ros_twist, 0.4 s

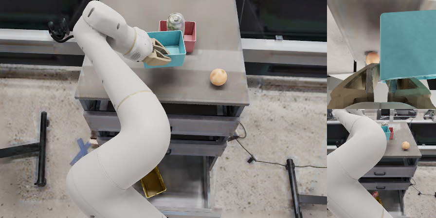R 724 -24 969, 16 -73 -66, 99 13 9, 2. Camera 144 -20 1627, 51 1 -86, 2 -100 0

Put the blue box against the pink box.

twist: {linear: {x: 0.017, y: -0.070, z: -0.108}, angular: {x: -0.02, y: 0.00, z: -0.28}}
gripper: {position: 0.000}
